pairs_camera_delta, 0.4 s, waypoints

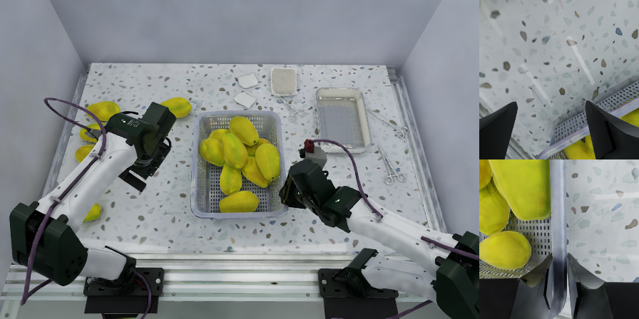R 125 88 941, -26 -23 94, 94 15 30, 14. L -236 27 895, -36 18 92, 48 -81 34, 76. Camera 962, 0 -49 -87

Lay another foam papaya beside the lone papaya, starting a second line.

R: position x=+0 y=+0 z=+0 rotation rx=+0.0 ry=-0.1 rz=+0.1 grip=-14 | L: position x=+151 y=-48 z=+9 rotation rx=-3.9 ry=+11.4 rz=+19.9 grip=+1
